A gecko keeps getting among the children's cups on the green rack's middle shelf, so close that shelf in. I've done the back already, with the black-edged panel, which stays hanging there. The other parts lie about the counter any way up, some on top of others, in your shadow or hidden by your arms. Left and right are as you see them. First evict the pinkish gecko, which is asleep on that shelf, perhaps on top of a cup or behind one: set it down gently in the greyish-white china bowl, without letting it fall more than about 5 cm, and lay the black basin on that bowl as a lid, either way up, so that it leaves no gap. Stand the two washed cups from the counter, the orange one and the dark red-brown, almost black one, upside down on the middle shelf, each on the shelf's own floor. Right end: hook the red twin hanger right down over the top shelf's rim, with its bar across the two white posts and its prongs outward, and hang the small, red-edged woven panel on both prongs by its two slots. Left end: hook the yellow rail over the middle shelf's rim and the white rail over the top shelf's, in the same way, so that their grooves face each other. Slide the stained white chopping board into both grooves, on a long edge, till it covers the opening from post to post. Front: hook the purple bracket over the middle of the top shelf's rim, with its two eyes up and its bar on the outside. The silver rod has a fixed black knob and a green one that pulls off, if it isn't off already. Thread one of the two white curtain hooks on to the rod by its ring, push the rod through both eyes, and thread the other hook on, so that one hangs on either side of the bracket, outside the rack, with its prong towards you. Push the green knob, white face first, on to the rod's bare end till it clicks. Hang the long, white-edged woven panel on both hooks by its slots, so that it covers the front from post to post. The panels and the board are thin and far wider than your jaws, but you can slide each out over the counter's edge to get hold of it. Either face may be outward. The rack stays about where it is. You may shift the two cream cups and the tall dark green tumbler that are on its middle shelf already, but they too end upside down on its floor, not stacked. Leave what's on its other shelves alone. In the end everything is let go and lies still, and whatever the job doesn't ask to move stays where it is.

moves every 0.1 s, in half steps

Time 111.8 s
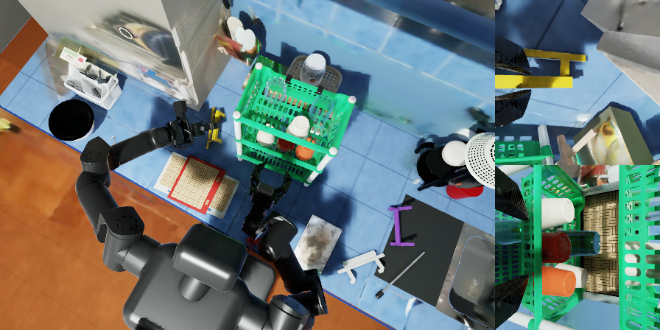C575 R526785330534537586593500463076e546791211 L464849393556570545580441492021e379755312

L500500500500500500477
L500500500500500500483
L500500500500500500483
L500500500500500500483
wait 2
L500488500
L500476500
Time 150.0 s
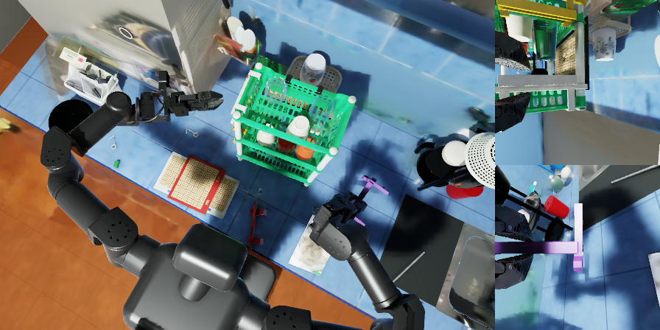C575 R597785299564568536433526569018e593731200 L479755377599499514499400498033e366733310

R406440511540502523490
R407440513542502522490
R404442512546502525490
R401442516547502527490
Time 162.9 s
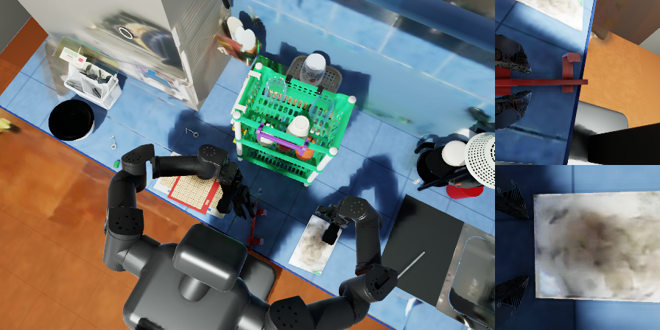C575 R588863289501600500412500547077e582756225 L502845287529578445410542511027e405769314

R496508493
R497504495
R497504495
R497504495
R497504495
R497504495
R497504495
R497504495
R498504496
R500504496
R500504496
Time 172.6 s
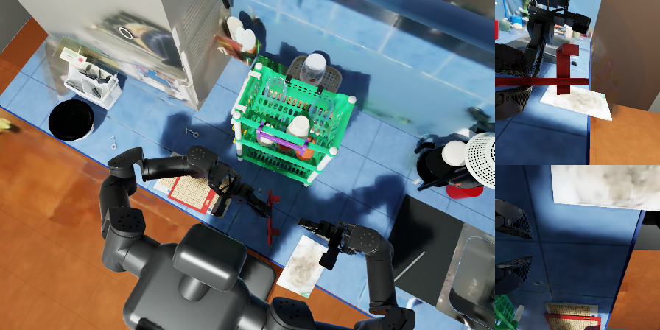C575 R552836282441576529430435530027e588749198 L523814286576541449453588502012e396770310

R468400508521498550500 L545424519496490447490
R475392505521500550500e499498487 L544426517497492449490
R489390497519500547500e500496484 L545424516496492447490e519536473
R493392492517500548500 L546422518496490447490e527540471
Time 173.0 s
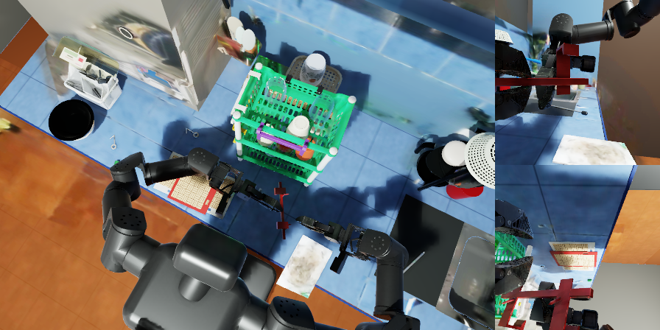C575 R546812283418544538459410516027e589747196 L533797290588507454491600499012e398775307

R505388488516502546500 L537442514494492460490
R513390486516502541500 L526460511496494472490
R517418486512502530500 L513484507499496487490
R515446490507502521500 L504498503
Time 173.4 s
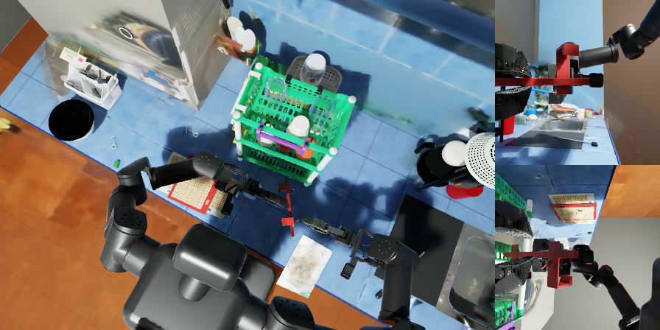C575 R548791281410516542485401506027e589745194 L537790291590491456508600497012e402778304

R508476493501502511500
R503496496
hold
hold
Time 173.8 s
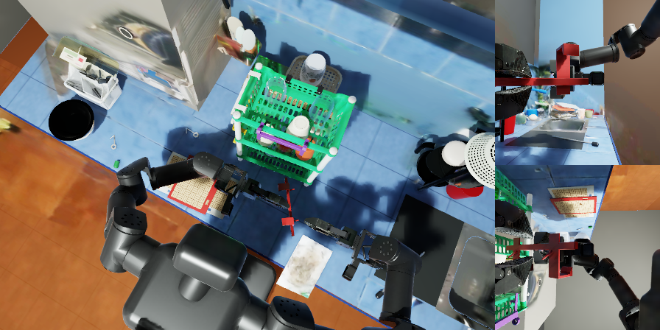C575 R549789281410513542488401505027e589744193 L537790292590491457508600497012e402779304

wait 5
R480506513502500504500
R458512528502500508500
R447512529501498506500
R451510523
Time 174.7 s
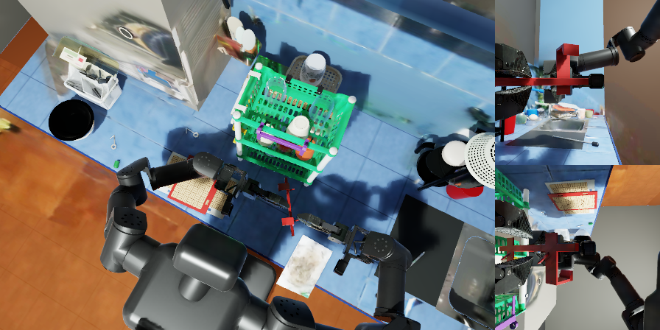C575 R542791285410510542491401505027e588748196 L537790292590491457508600497012e402779304

R461504517
R467504511
R481502506
R491502500
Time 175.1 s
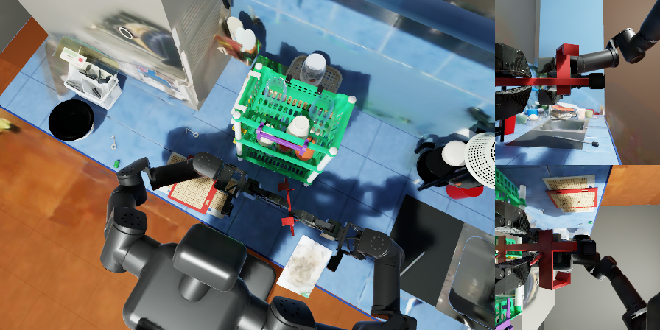C575 R537791287410510542491401505027e588750196 L537790292590491457508600497012e402779304

hold
hold
R497500499499500503473
R497500499501500502473
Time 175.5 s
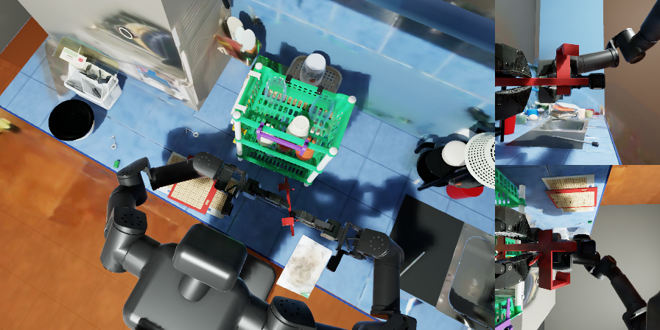C575 R537791287410510542491400505015e588750196 L537790292590491457508600497012e402779304

R498502501500500500482
R498500501500500500488
R498500501500500500488
R500500500500500500488
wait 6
L502500499500500500515
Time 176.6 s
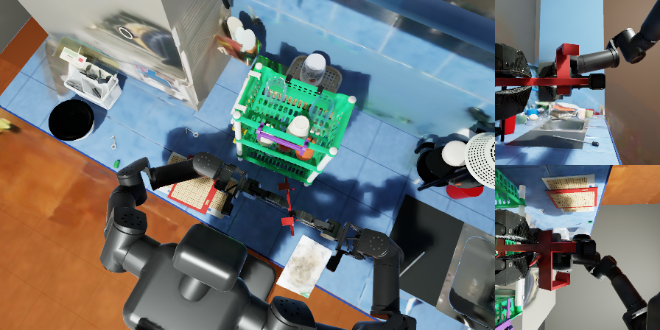C575 R536791287410510542491400505012e588750196 L537791292590491457508600497012e402779304

L502500499500500500515
L500500500500500500513
L500500500500500500506
hold
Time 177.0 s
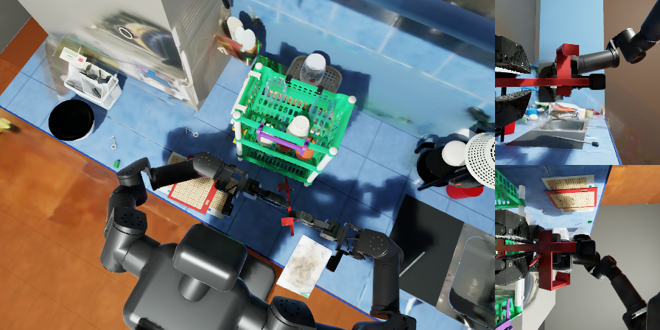C575 R536792287410510542491400505012e587750196 L537790292590491457508600497025e402779304

hold
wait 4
L480502509
L461504517
L451508523
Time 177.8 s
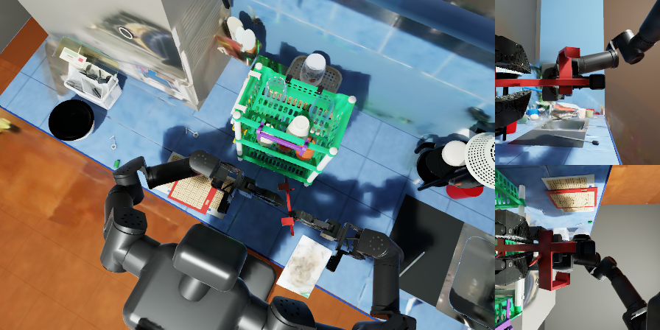C575 R536791287410510542491400505012e587750196 L534791293590491457508600497026e399777304

L451506523
L454506521
L460506518
L477504508
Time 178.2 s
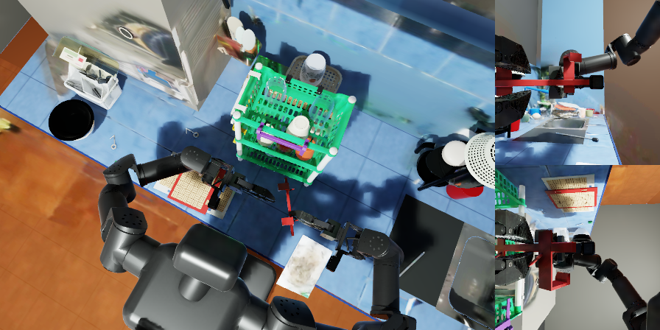C575 R536791287410510542491400505012e587750196 L525792298590491457509600497026e393774305

L492504502
hold
hold
R524490498501502502490 L482518512507500512540
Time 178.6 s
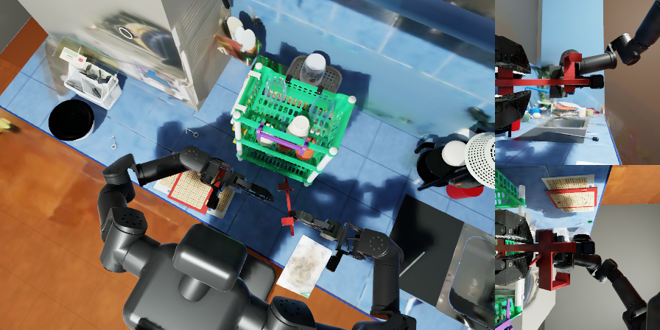C575 R537791287410509542492400505012e588750196 L523793298590493457507600498030e391773305

R549480498504504503490 L465534528513500523540
R584468499506510503490 L446548551520500532540
R601460497507512505490 L434560559525500541526
R608454497506514503490 L429564566527498545515
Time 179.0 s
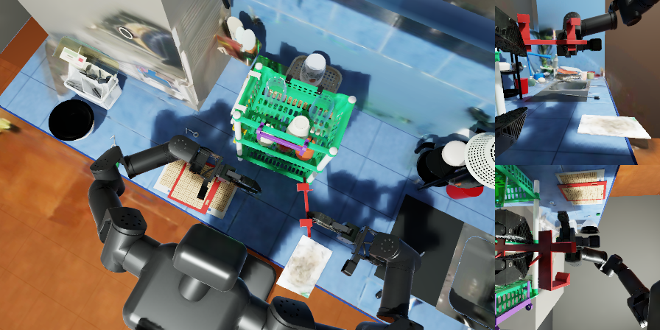C575 R553784286412503548496400501012e589747196 L512805308588523459480597512074e385766309

R605448499506516503490 L429562562527498545507
R602440503506518503490 L431562561524498544500
R599438505505518502490 L431562561524498544500
R587430525504520503490 L430564564522498545500
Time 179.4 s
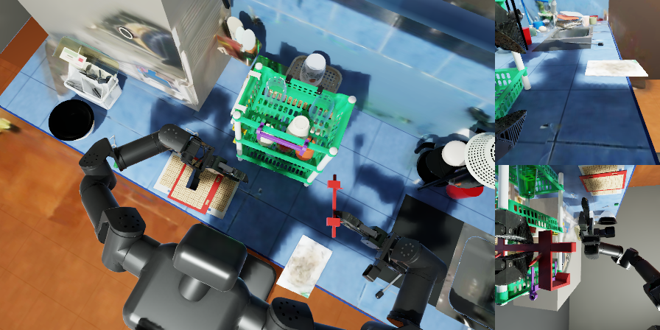C575 R571774286417499556499400498012e590742196 L499817319577554466453584526078e381758311

R577422544504522503490 L430562564521496543500
R555424570504522503490e508476539 L431564566521496543500
R536428590501520502490e506478547 L430564564521496546500
R518444599497516499490 L432562563520498544500
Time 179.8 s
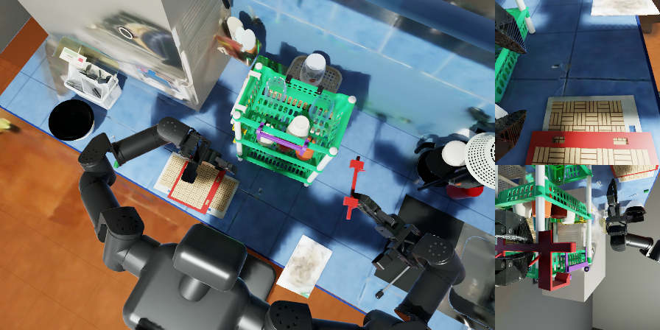C575 R583758301428498570501400498012e592738205 L482833333552583480425555537078e382755314

R508448605500514500490 L434562562517498543500
R496462609498512501490 L430564564518498545500
R491470612497512499490 L433564560517498543500e541516512
R486476611496510497490 L433564560515500544500e548520512
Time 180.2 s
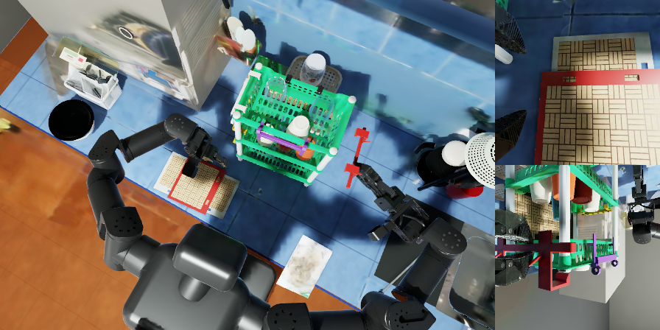C575 R583750324435499576500400499012e591738217 L467847346521597492412522541078e389756317

R483478610495508498490 L433566560515498544500
R484484587497506499490 L449548549512500534500
R486488562 L466534533508500523500
R494496531 L483516519504500511500
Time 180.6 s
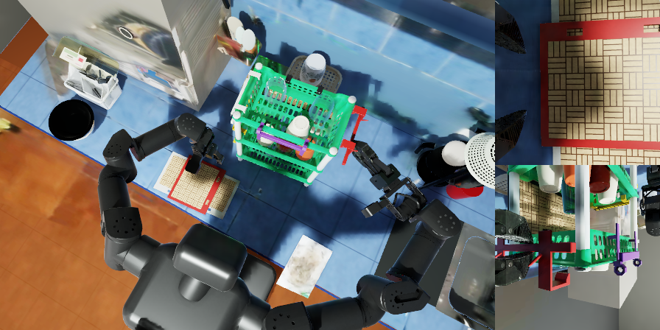C575 R581747339438501579500400501012e589737227 L458856355500600500409500542078e398758319

R495498512e501496502 L494504506
Re504498491
R502504499
hold
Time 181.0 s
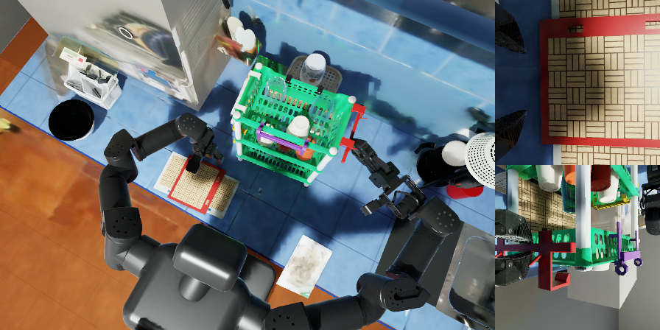C575 R581746340438501579500400501012e588736228 L457856355499600500409499542078e398759319

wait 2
R491504505
R480506509
R472512507e506512474
R472512504
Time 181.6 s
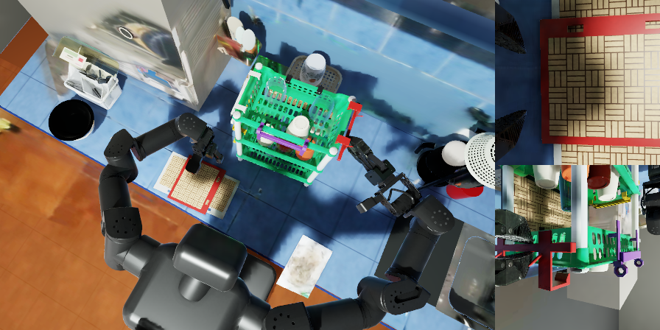C575 R577746342438500579500400500012e589737225 L457856355499600500409499542078e398758319

R480518502
R488522500
R496522500
R498518501
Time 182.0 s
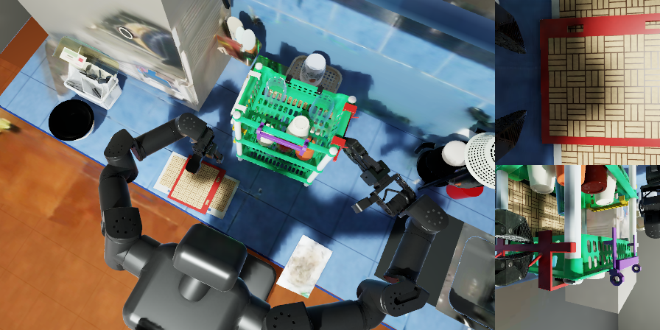C575 R575750342438501579499400501012e589738224 L457856355499600500409499542078e398758319

R498516501
R498518501
R500512500
R500506500
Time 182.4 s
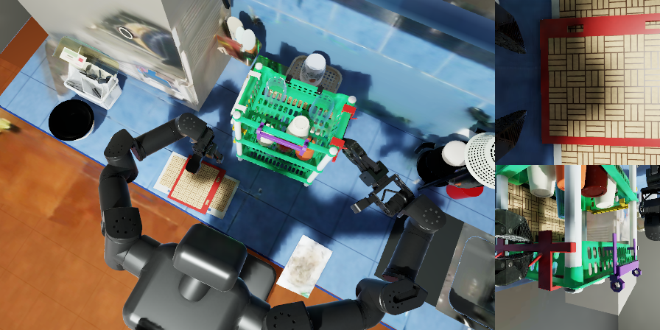C575 R575752342438501579499400501012e589739224 L457856355499600500409499542078e398758319

hold
hold
R500502500499502498514
R500502500499502498514
R499502498500500500512
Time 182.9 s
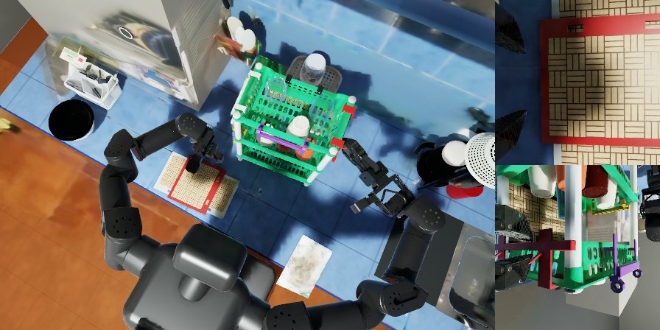C575 R575752342439501579499400501022e589739224 L457856355499600500409499542078e398758319

R500502500500500500505
hold
hold
hold
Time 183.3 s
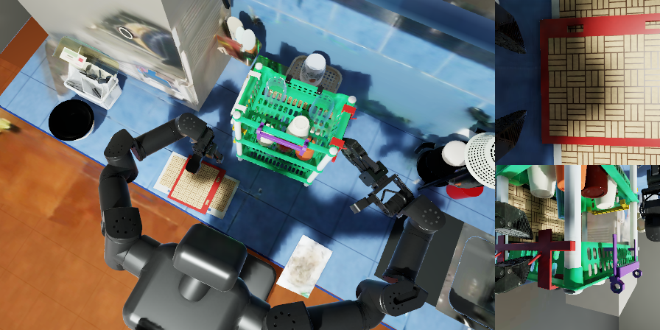C575 R575752342439502579499400501024e589739224 L457856355499600500409499542078e398758319

hold
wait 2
R509500488
R518500474
R533500461
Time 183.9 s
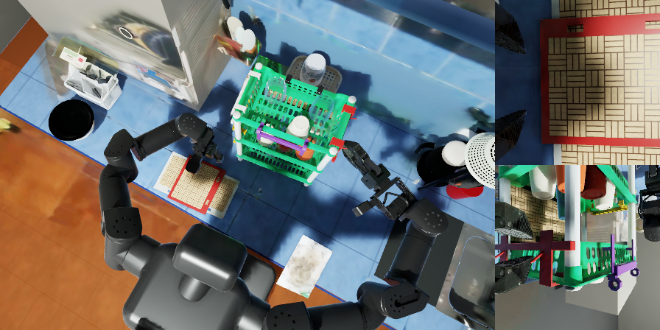C575 R576752340438501579499400501024e589739222 L457856355499600500409499542078e398758319

R539502455
R540500457
R536498462
R521496479
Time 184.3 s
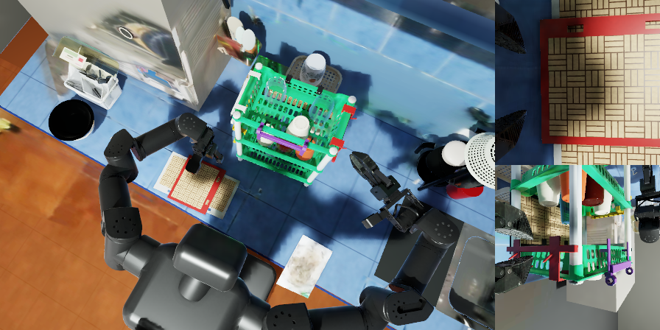C575 R584753331439502579499400501024e590737219 L457856355499600500409499542078e398758319

R509494495
R500496500
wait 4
L499512498
L498522496
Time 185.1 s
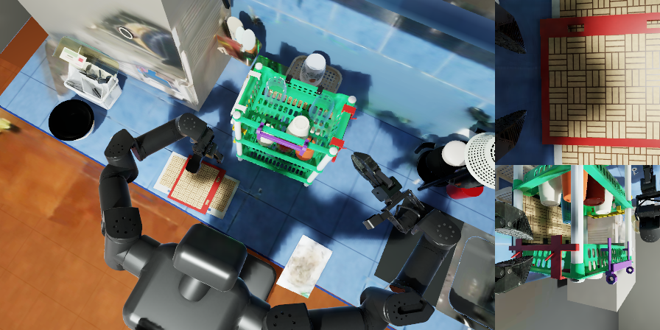C575 R584753330439502579499400501024e591737219 L457857355499600500409499542078e399759319

L497526495
L497526495
L497520495
L496514493
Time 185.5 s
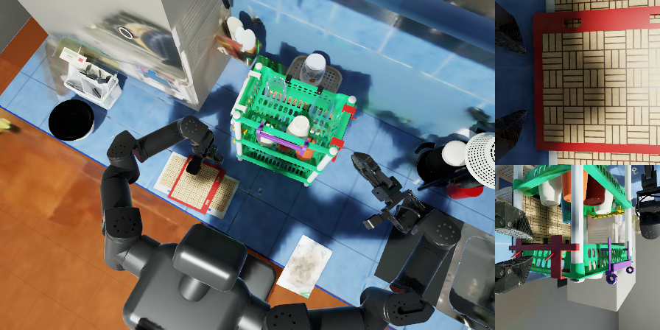C575 R584753330439502579499400501024e591737219 L457861355499600500409499542078e400760319

L497512495
L497512495
L497510495
L497508495
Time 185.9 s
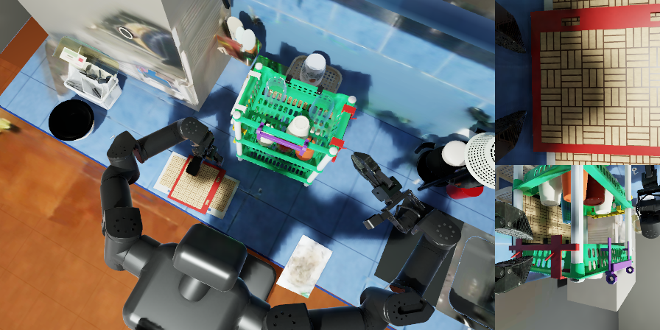C575 R584753330439502579499400501024e591737219 L457862355499600500409499542079e399760318

L497506495
L497506495
L497506495
L498506496
L498506496
L497506495
L500506496
L498506496
L497506495
L499506494
L500506496
L499502494
L498500492
L497498490
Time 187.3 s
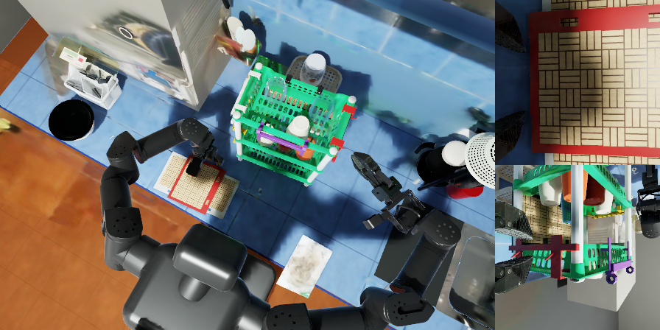C575 R584753330439502579499400501024e591737219 L457862354499600500409499542080e399761318

L494496494
L492496490
L492498486
L489500476
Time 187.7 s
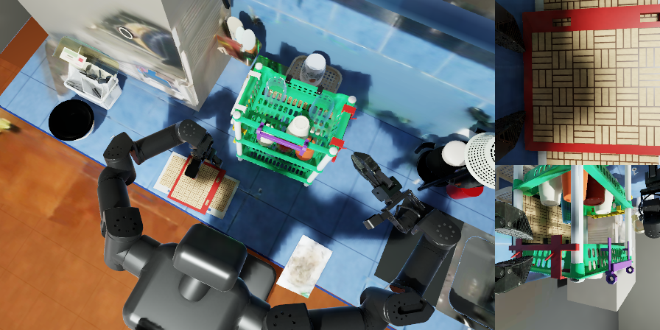C575 R584753330439502579499400501024e591737219 L455862351499600500409499542079e396761317

L487500468
L484500463
L483500461
L483500461
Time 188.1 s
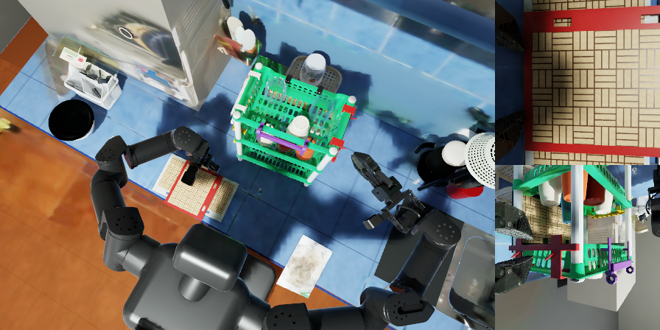C575 R584753330439502579499400501024e591737219 L452862344499600500409499542079e389761314

L483500461
L483500461
L481498462
L481498462
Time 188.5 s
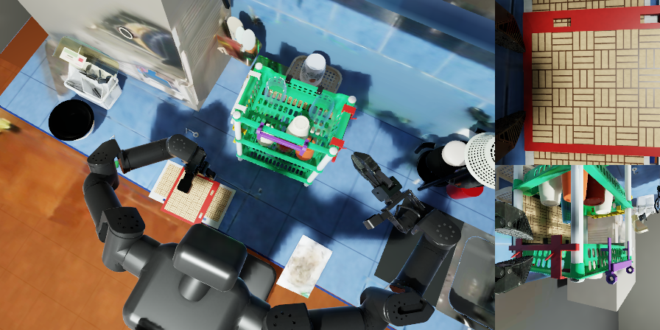C575 R584753330439502579499400501024e591737219 L449862337499600500409499542079e384760312

L484500463
L483500461
L483500461
L481500462
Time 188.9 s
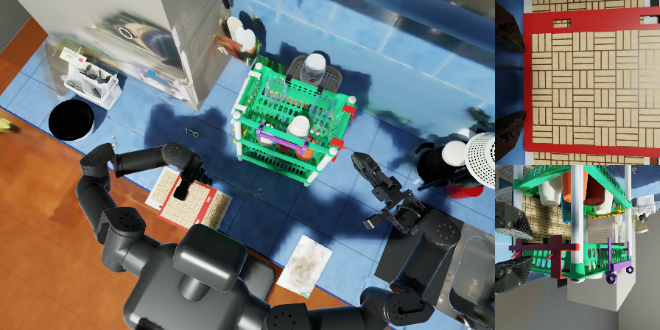C575 R584753330439502579499400501024e591737219 L446862329499600500409499542079e378759309

L482500464
L487500477
L493500492
L500482504
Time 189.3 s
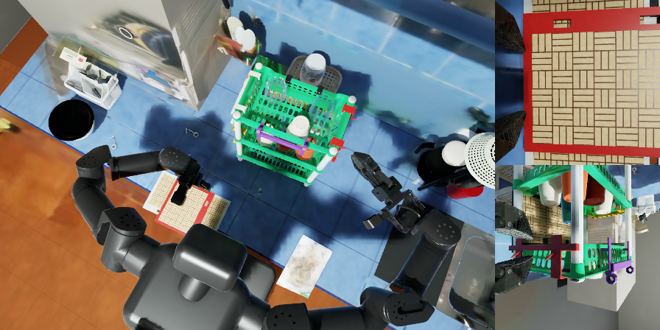C575 R584753330439502579499400501024e591737219 L444861325499600500409499542079e375758307

L502462508
L506452515
L507454517
L505472513
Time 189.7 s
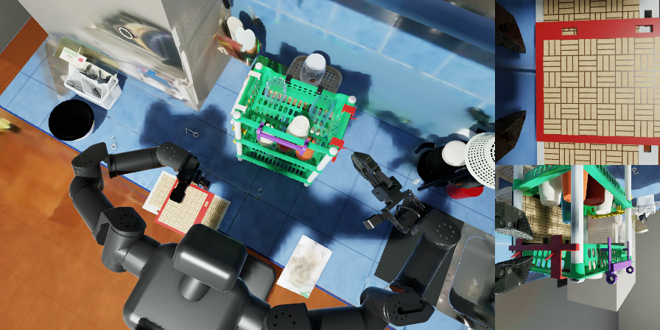C575 R584753330439502579499400501024e591737219 L444854326498600499409499541079e374755308

L502488508
L500496504
L501496502
L502496504
L502496504
L500498504
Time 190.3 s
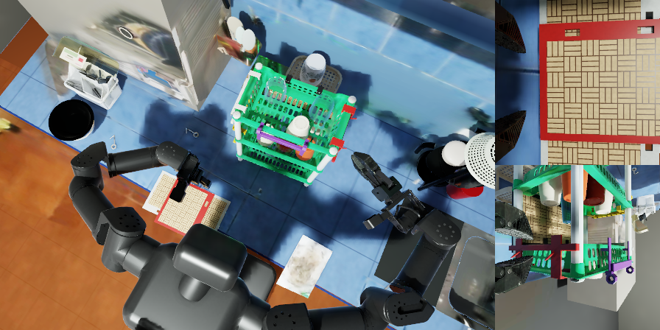C575 R584753330439502579499400501024e591737219 L445853327499600500409499542079e374755308

hold
hold
L499498482502488492460
L499494464506476485460
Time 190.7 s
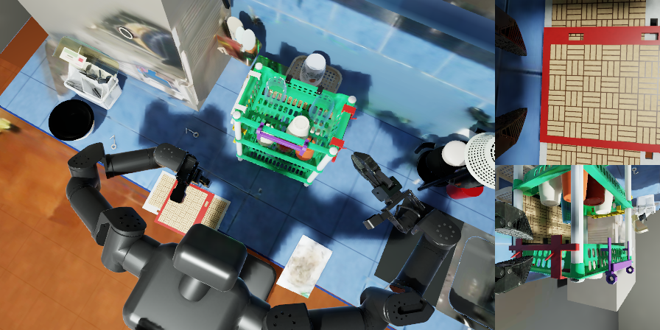C575 R584753330439502579499400501024e591737219 L445852326503600502407502536064e370752306

L487494432509466479460
L484492413512458473472
L469492394514460472484
L460494387515462469492
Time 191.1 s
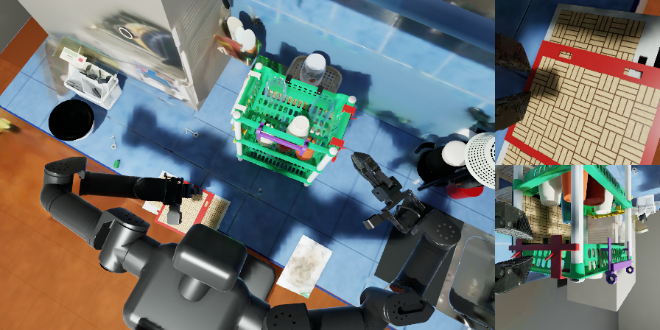C575 R584753330439502579499400501024e591737219 L444849317519596518402517511030e357742297

L455496381514462467500
L449498382513462470500
L444504382512464468500
L444506387516466466500
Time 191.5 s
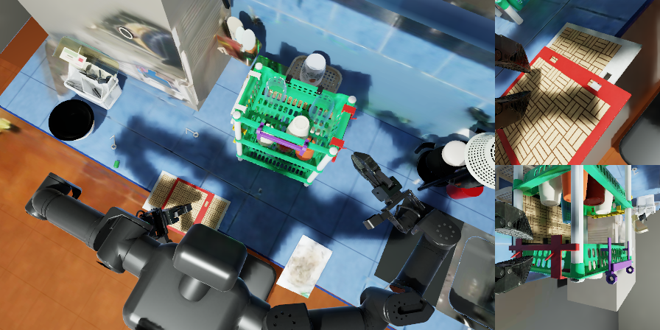C575 R584753330439502579499400501024e591737219 L436845298538581545413548489027e352743286

L440512391517466468500
L443514397517468465500
L449516412520472462500
L453518419521474463500e503546373
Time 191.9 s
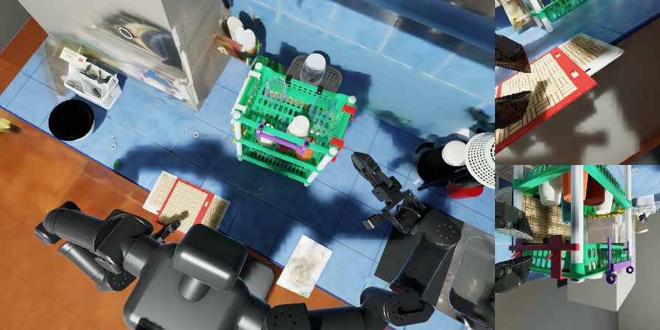C575 R584753330439502579499400501024e591737219 L427847282547561564432571481027e353759268

L459512434526472456500e501524353
L451514436528468452500e508514338
L448520444532464446500e525518338
L442524450533462440500e544530341
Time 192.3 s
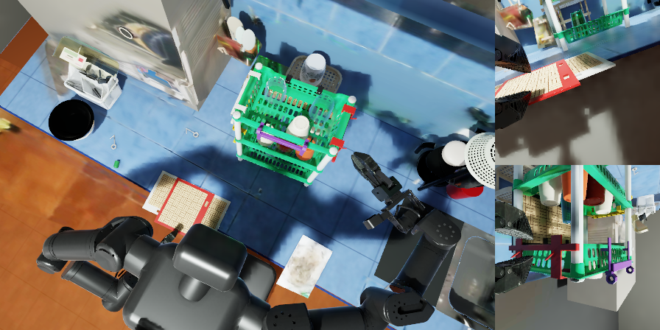C575 R584753330439502579499400501024e591737219 L425850273552537577458589486027e355764247

L441530464534460438500e567546358
L445538475532460439500e592564381
L459538488523470455500e587560422
L481534499514484476500
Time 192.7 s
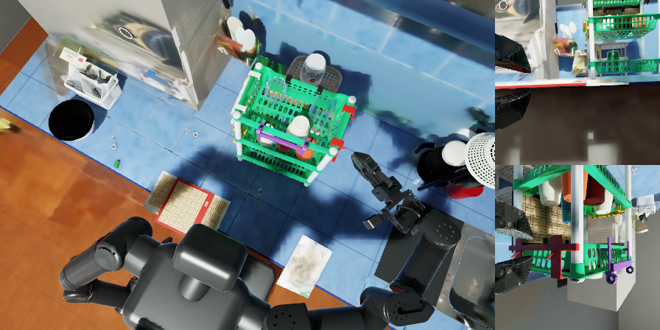C575 R584753330439502579499400501024e591737219 L419856268543504590496600498027e369774228

L496516505506494490500
L496508502
hold
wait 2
L509500516503500501500
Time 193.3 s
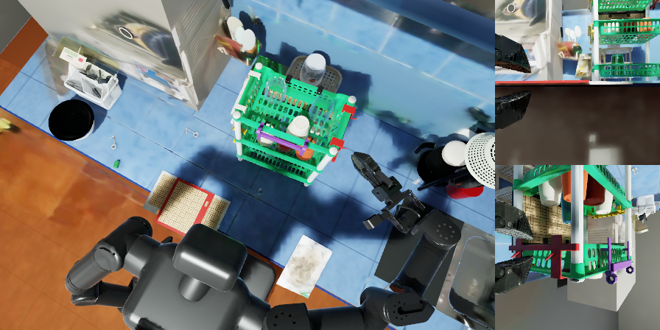C575 R584753330439502579499400501024e591737219 L418857269541501591498600499027e372776226

L517500534
L521496546
L520496544e501498493
L516496532e505496484
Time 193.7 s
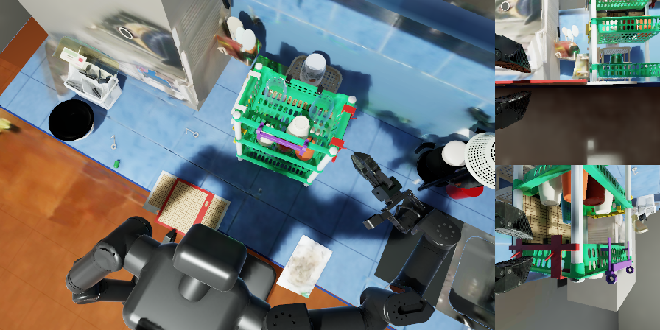C575 R584753330439502579499400501024e591737219 L423857277542500591498600501027e373777227

L503498521
L500500509
hold
hold
hold
